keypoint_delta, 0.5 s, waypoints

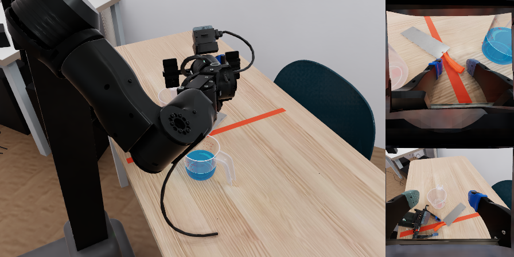R 1 391 685, -18 33 93, 98 -1 19, 95. L -36 622 665, 91 42 7, 7 2 -100, 49. Camera 634, -1 65 76, 100 2 0

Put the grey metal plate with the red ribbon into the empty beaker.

R500500500500500500500500500 L501500498500500506500501495
